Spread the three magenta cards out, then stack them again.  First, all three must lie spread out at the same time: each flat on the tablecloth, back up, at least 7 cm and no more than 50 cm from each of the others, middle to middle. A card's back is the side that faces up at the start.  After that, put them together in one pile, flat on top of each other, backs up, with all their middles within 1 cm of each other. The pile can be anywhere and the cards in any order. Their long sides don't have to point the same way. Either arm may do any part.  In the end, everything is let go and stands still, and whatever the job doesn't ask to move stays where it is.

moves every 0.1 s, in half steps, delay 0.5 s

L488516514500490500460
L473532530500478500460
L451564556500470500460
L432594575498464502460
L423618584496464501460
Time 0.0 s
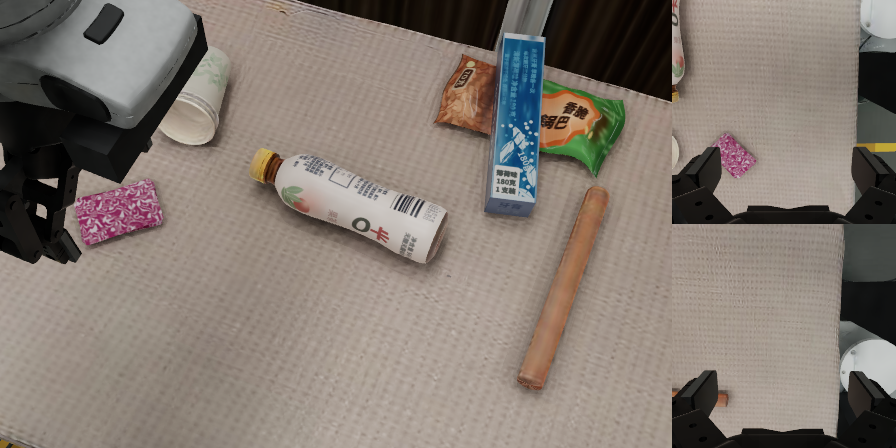C562 R573617267500600498462498407085e528530158 L460614317500600500461500408085e414530209

L420630587493464503460
L423634586493464505470
L427636582495464507484
L432638577495464507500
L435638573495464505500
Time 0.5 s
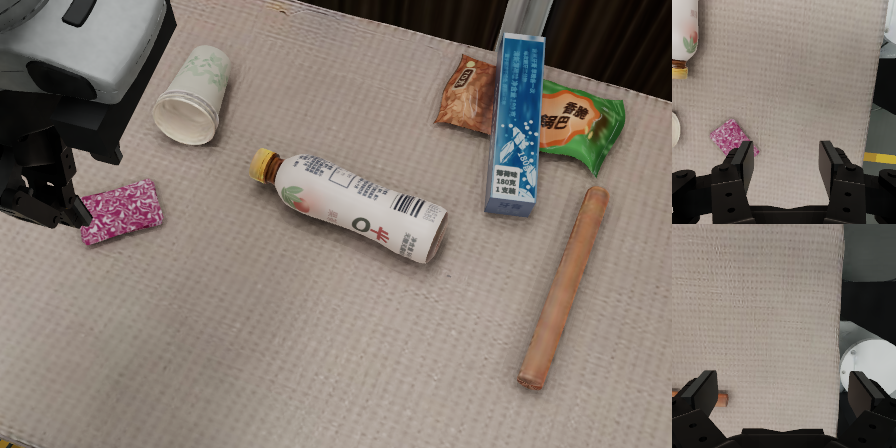C562 R573617267500600498462498407085e528530158 L454620324502600502474503404037e417528212

L439640570495464505500
L441642570495464505500
L450638563493464503499
L459634557493464503499
L471608544496462501499
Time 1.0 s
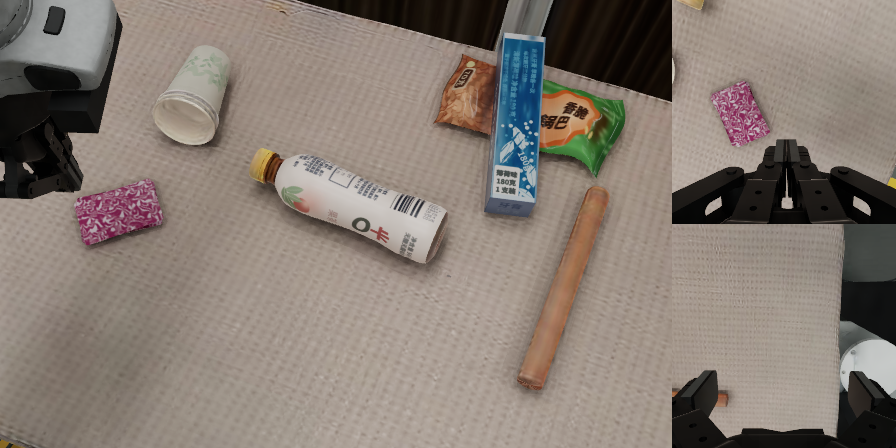C562 R573617267500600498462498407085e528530158 L442642338503600502497502400002e424523234

L481586534496462501499
L491552523498472500499
L494528515498484500499
L496514512500490498499
L497508508500494498499
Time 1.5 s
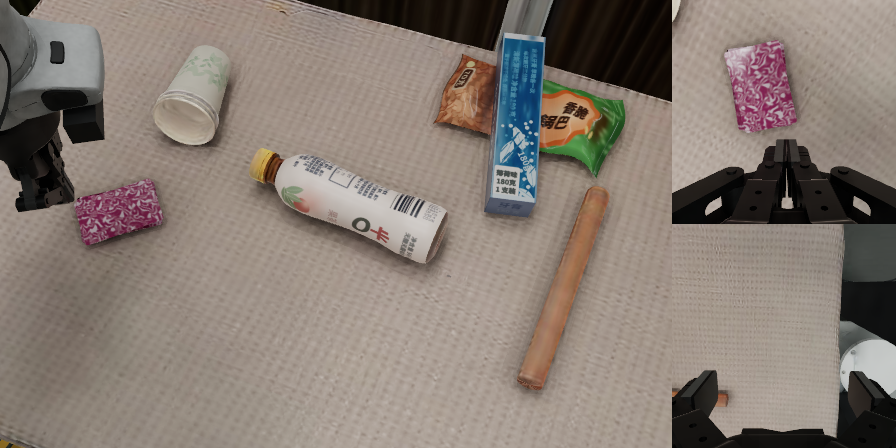C562 R573617267500600498462498407085e528530158 L431666349500600501521501402002e428524260

L497510506
L497510504
L497510504
L497510504
L497508504
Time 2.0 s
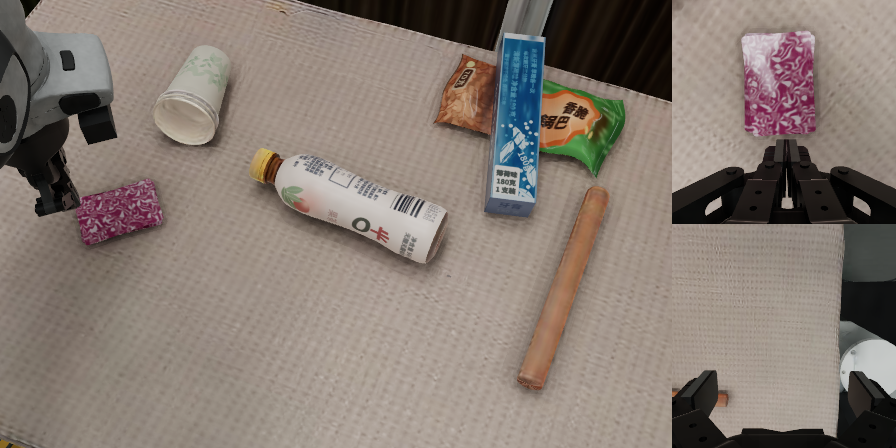C562 R573617267500600498462498407085e528530158 L431672351500600501531501405002e430527270

L498506502
hold
hold
hold
hold
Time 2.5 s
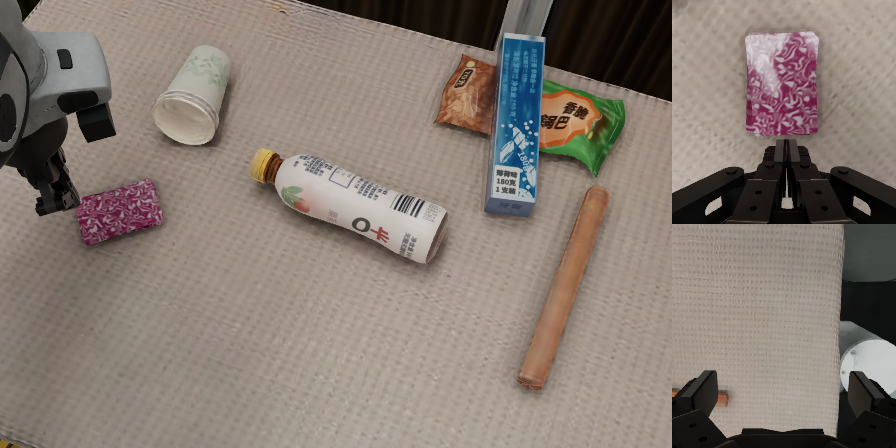C562 R573617267500600498462498407085e528530158 L430673351500600501533500406002e430527270

hold
L523510507
L542520516
L556526520500500500499
L560536521
L554540518
L542538514498496500499
L531530511
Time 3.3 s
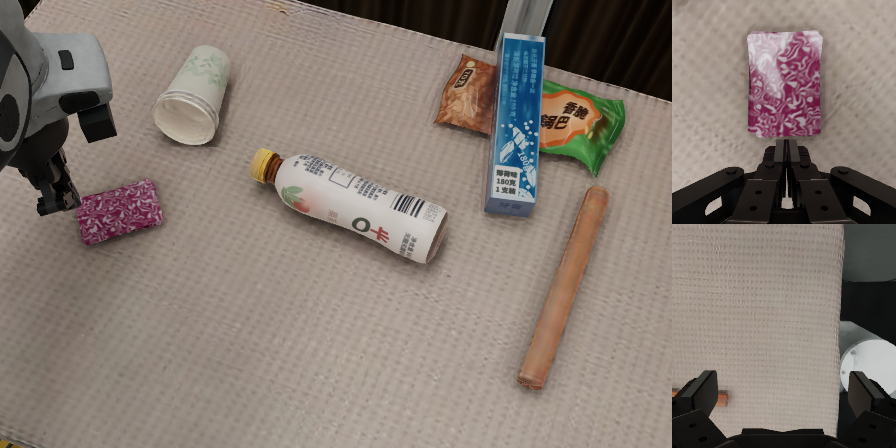C562 R573617267500600498462498407085e528530158 L431673352500600501533501405002e430528272

L521524507
L518520505
L516514502
L516514500
L516514500
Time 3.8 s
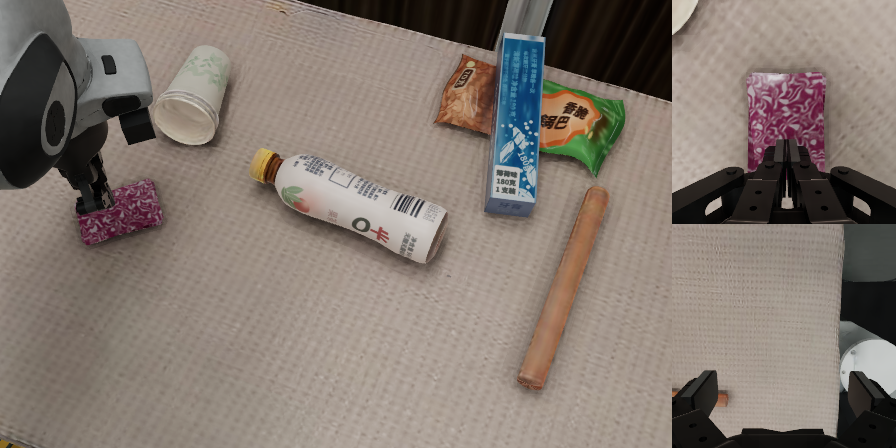C562 R573617267500600498462498407085e528530158 L438679355501600500532500405002e433531278

L516516500
L516518500
L516514502
L514510502
L514508502
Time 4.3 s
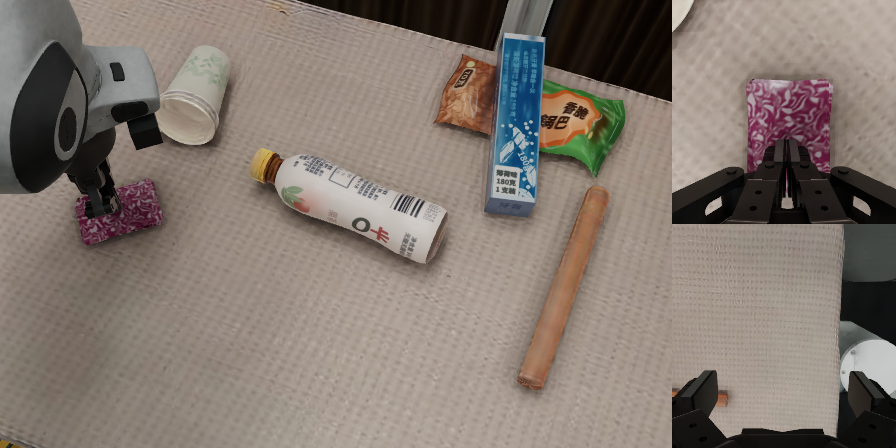C562 R573617267500600498462498407085e528530158 L438682355501600500533500406002e434533281

L514508502
L514508502
L514508502
L514508500
L512508500
L510508498
L507508497
L505508497
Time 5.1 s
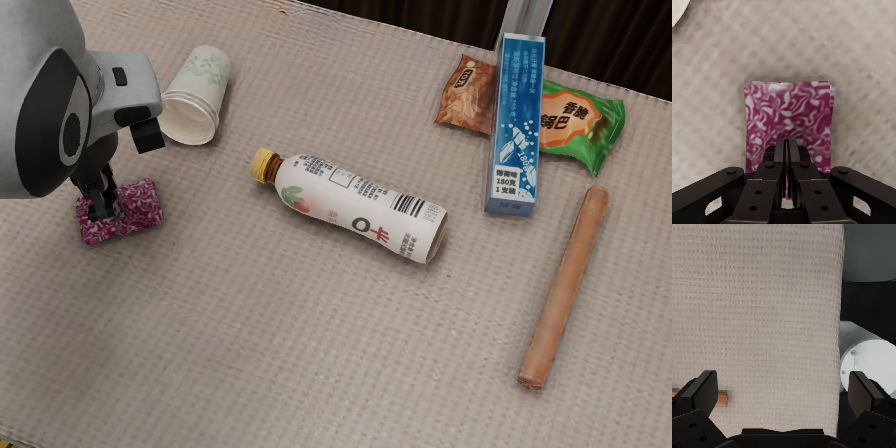C562 R573617267500600498462498407085e528530158 L438683356501600500533500406002e434533282

L505508497
L505508497
L505508497
L505508497
L505508497
L505508497
L505508497
L505508497
L505494497
L505480497
L505478497
L505476495
L501478492
L497480492
L499482494498500502540
L503482494498500502540
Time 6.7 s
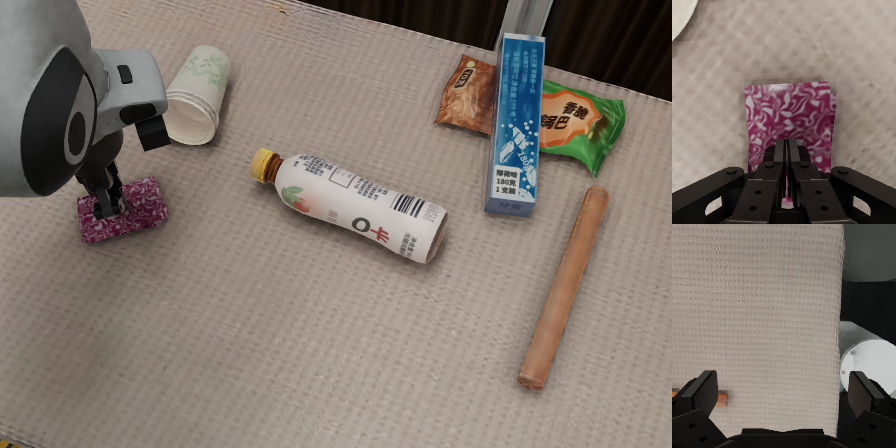C562 R573617267500600498462498407085e528530158 L440683357501600501534501406002e434533282

L503484494498500502540
L501486494498500502540
L497486493498500502540
L495488495498500502533
L493490495498500502521
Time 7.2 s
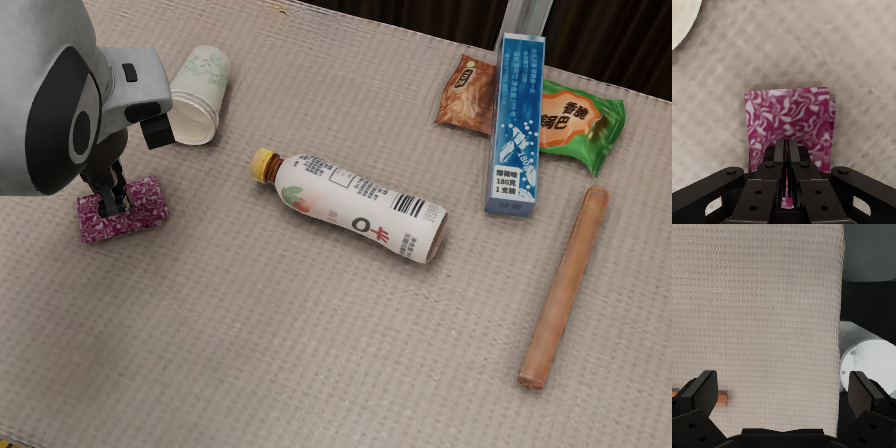C562 R573617267500600498462498407085e528530158 L441683357501600501534501406014e435533282

L493492495498500502509
L493498495
L493504495
L492502497
L494502499
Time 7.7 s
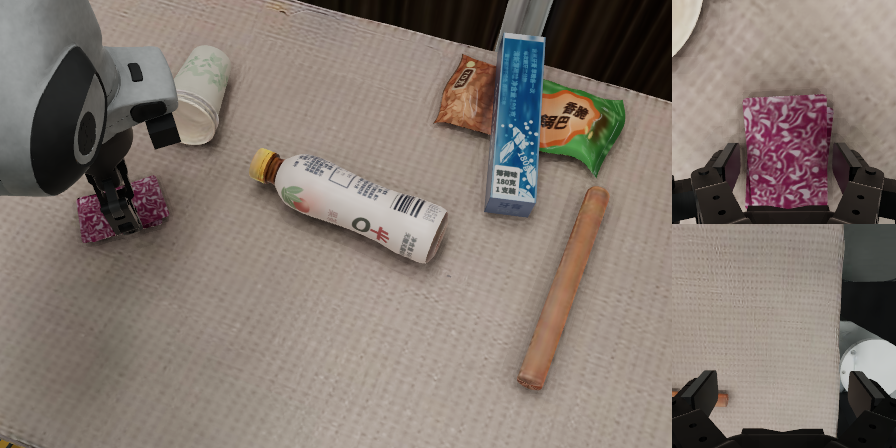C562 R573617267500600498462498407085e528530158 L442683357501600501534501406070e435534282

L494502501
L496498501
L496494501
L496492501
L496490501
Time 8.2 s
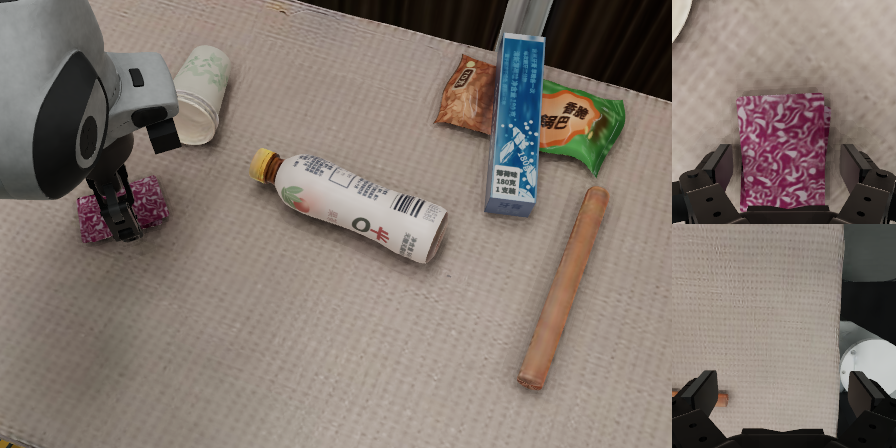C562 R573617267500600498462498407085e528530158 L442685356501600500534500406070e435534283

L496488501
L496488501
L496490499
L494490497
L495490495
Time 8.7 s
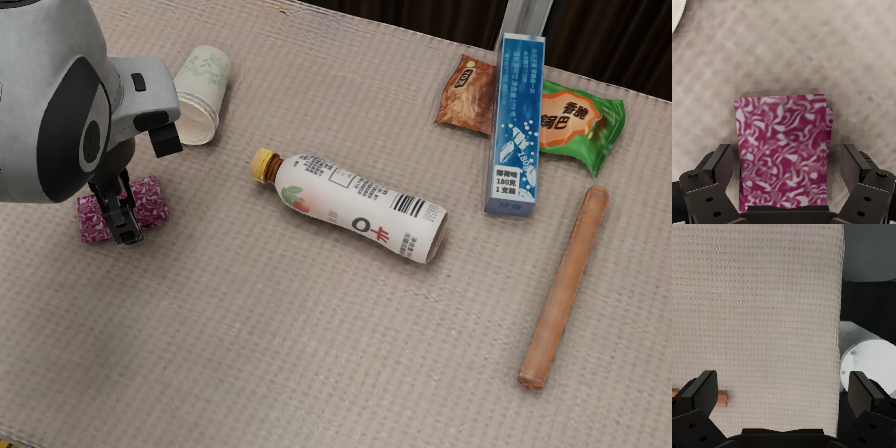C562 R573617267500600498462498407085e528530158 L442686356500600500534500406070e436535285

L495492495
L495492495
L495492495
L495494493
L497496492
L498500490
L499500492
L499500496
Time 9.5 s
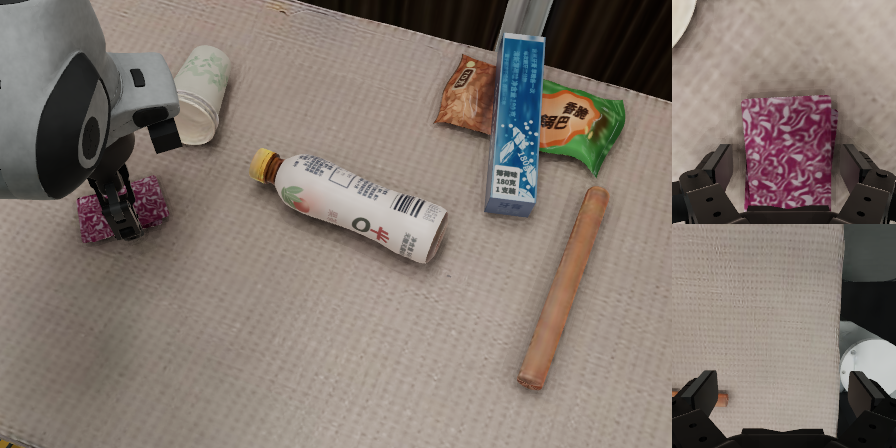C562 R573617267500600498462498407085e528530158 L441685357500600501534501406070e436535284

hold
hold
hold
L506500503
L511500506
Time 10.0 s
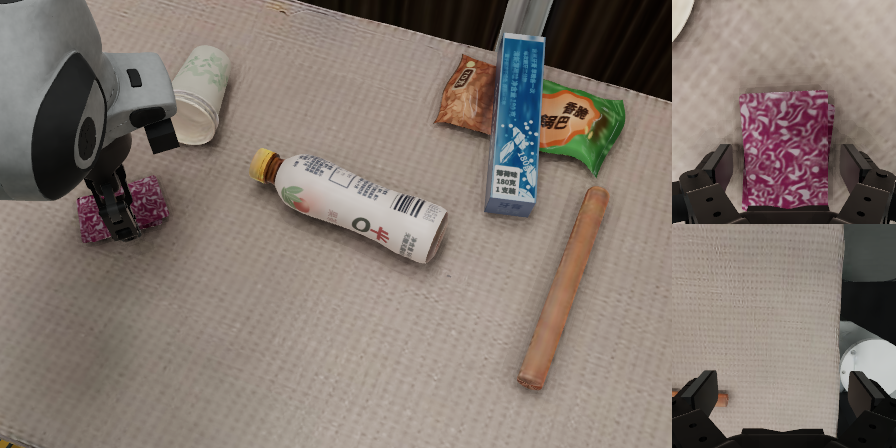C562 R573617267500600498462498407085e528530158 L441685356500600500535500406070e435534283

L515500506
L515500506
L513500508
L511502508
L511502508
L511502508
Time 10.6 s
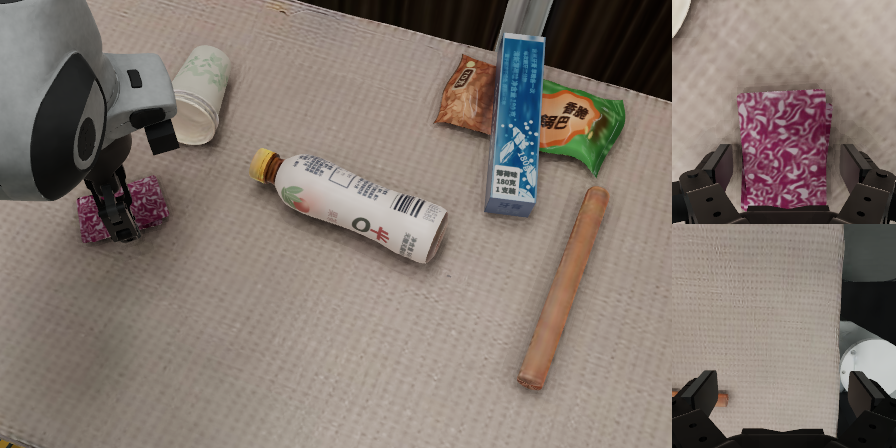C562 R573617267500600498462498407085e528530158 L441685356500600500534500406070e435534283

L511502508
L509502507
L507502507
L503504505
L502504502
L500506502
L500506502
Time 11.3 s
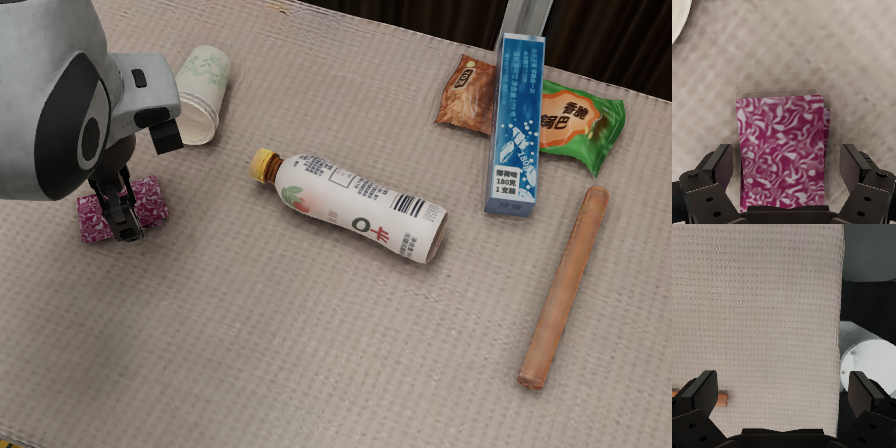C562 R573617267500600498462498407085e528530158 L442684356500600500534500406070e436534283

L500506502
L500506502
L500506502
L500506502
L500504502
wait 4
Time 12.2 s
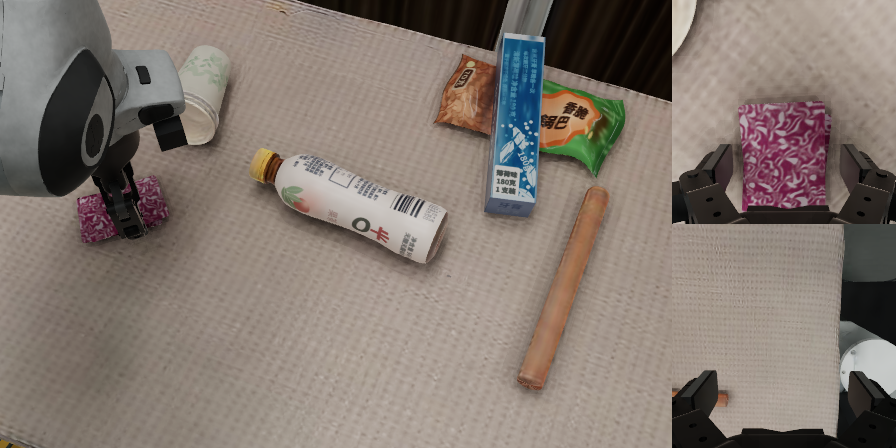C562 R573617267500600498462498407085e528530158 L443684357500600500534500406070e436534283

hold
L500498500500500500470
L500498500500500500470
L500498500500500500470
L498500500500500500485
L498500498500500500487
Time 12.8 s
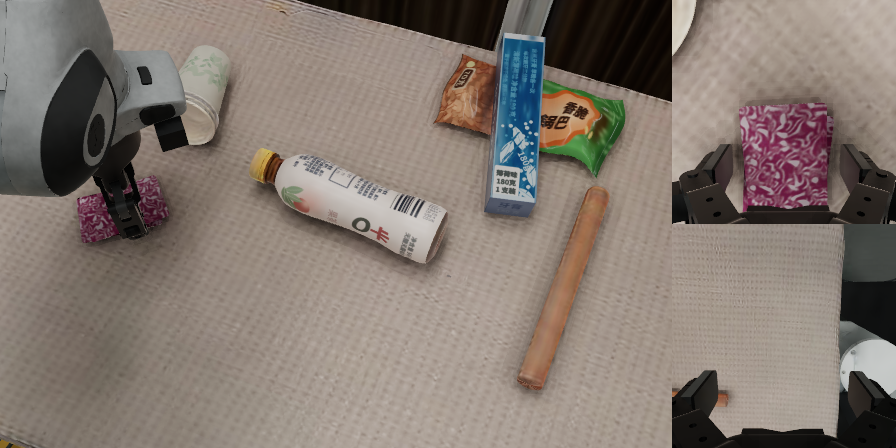C562 R573617267500600498462498407085e528530158 L443685357500600500534500406070e436535284

L498500498500500500487
L498500498500500500487
hold
hold
hold
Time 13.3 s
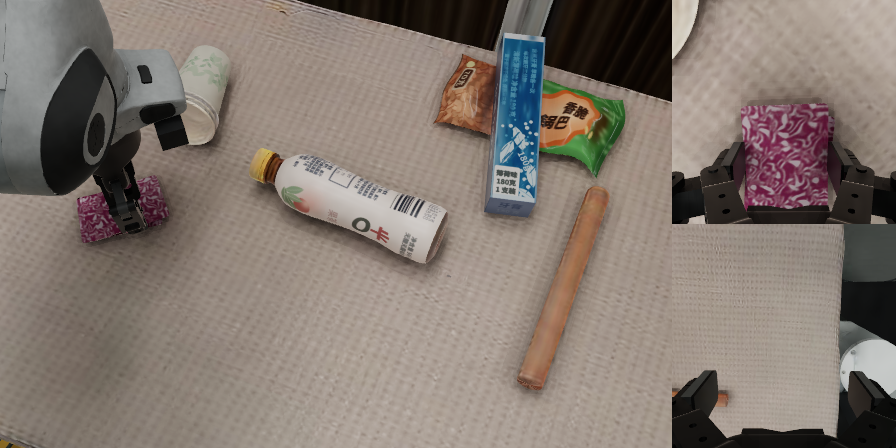C562 R573617267500600498462498407085e528530158 L443685357500600500534500406053e436534284

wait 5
L498490498
L498478498
L487468490
L477458480
L455460461500496500490
L435464444
L445470447
L440476443502498498490
L442480443
L454484455
L456486457
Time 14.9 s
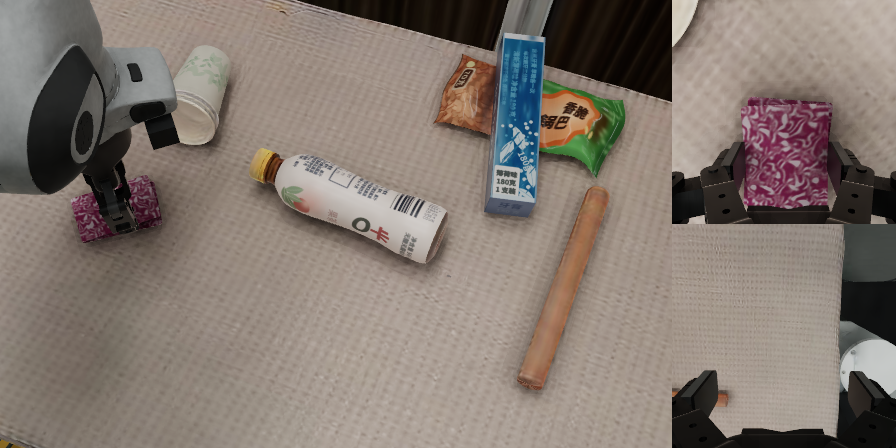C562 R573617267500600498462498407085e528530158 L440683355500600500535500406053e435533282

L459488464504502499490
L463488466
L466488471
L477486480
L484492486
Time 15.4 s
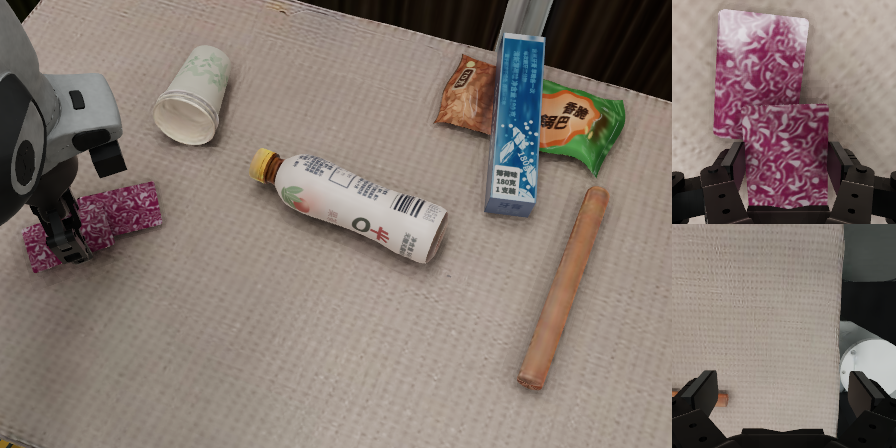C562 R573617267500600498462498407085e528530158 L429682346499600498538499407053e431530276

L487496490
L489500492
L489504492
L489504494
L492508497
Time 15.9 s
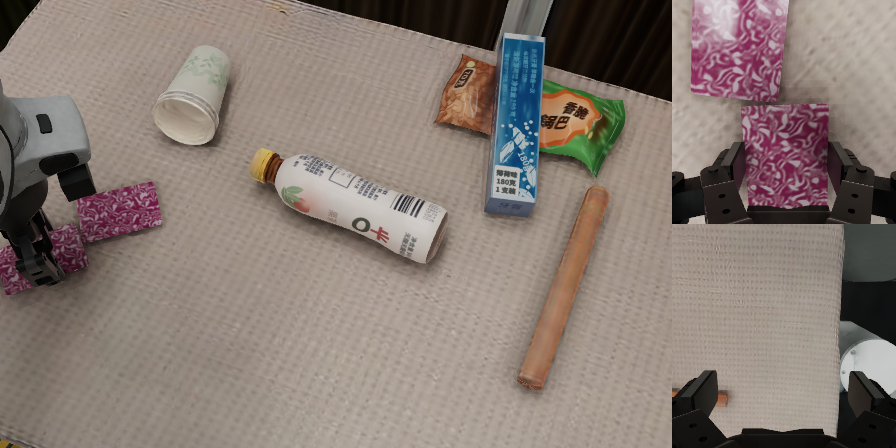C562 R573617267500600498462498407085e528530158 L423683341499600498539498408053e429529275

L494514499
L496512501
L498510502
L499508504
L499506504
